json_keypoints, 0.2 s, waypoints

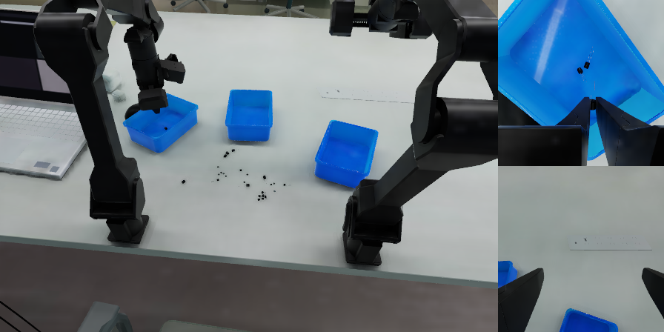R 351 -232 281, 76 -2 -65, -1 -100 1, 86. L 310 254 82, 1 0 -100, -93 -37 -1, 4. Camera -341 -42 557, 70 6 -71, 10 -100 1
{"right": {"points": [259.8, -230.5, 359.4, 351.4, -179.5, 280.6, 350.5, -285.2, 282.0]}, "left": {"points": [309.2, 254.2, 202.2, 298.7, 249.8, 82.2, 320.9, 258.7, 82.3]}}

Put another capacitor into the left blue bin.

{"right": {"points": [259.7, -230.6, 359.1, 351.3, -179.4, 280.4, 350.5, -285.2, 281.9]}, "left": {"points": [309.5, 256.2, 202.5, 300.7, 252.4, 82.4, 319.2, 260.1, 82.5]}}
